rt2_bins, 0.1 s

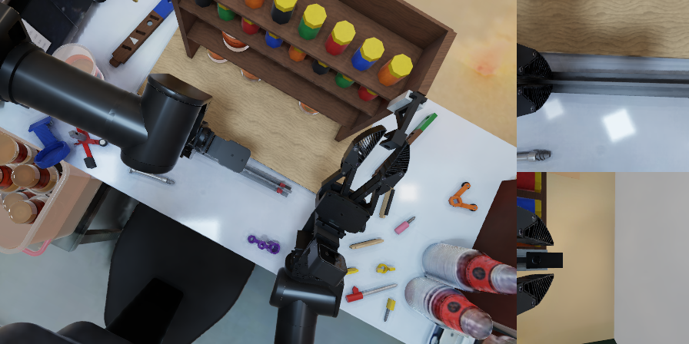R 495 -218 368, 85 -1 52, -2 -100 0, 33. L 383 87 52, 3 2 -100, -100 -2 -3, 4. Camera 303 -47 840, 12 -4 -99, 47 -88 9

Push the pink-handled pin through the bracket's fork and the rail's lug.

0 120 128 123 128 128 128 172 128 128 128 128 128 128 255
